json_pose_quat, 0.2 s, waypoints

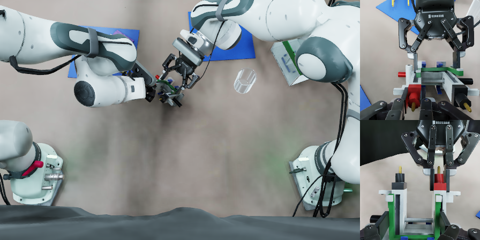R 281 37 96, -64 61 -47, 69 72 -2, 77. L 271 105 122, 41 -42 -81, -72 -70 1, 21. Camera -172 1 1146, 29 0 -96, 1 -100 1
{"right": {"position": [0.281, 0.037, 0.096], "rotation": [0.478, -0.325, -0.795, -0.185], "gripper": 0.077}, "left": {"position": [0.271, 0.105, 0.122], "rotation": [0.123, 0.877, -0.368, 0.285], "gripper": 0.021}}

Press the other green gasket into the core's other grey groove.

{"right": {"position": [0.283, 0.040, 0.088], "rotation": [0.480, -0.326, -0.793, -0.187], "gripper": 0.037}, "left": {"position": [0.271, 0.107, 0.121], "rotation": [0.120, 0.877, -0.368, 0.285], "gripper": 0.000}}
